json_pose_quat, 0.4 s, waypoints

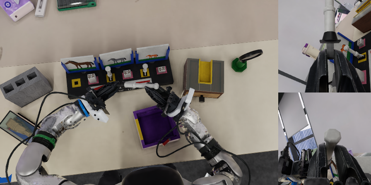R 300 -36 209, 54 68 50, 84 -45 -30, 12. L 329 56 163, 48 -87 6, -45 -31 -84, 9. Camera 70 17 958, 28 -3 -96, -11 -99 0
{"right": {"position": [0.300, -0.036, 0.209], "rotation": [0.509, -0.482, -0.136, -0.700], "gripper": 0.012}, "left": {"position": [0.329, 0.056, 0.163], "rotation": [0.026, 0.354, -0.586, 0.729], "gripper": 0.009}}

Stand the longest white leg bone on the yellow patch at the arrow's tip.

{"right": {"position": [0.300, -0.034, 0.207], "rotation": [0.509, -0.484, -0.137, -0.698], "gripper": 0.000}, "left": {"gripper": 0.024}}
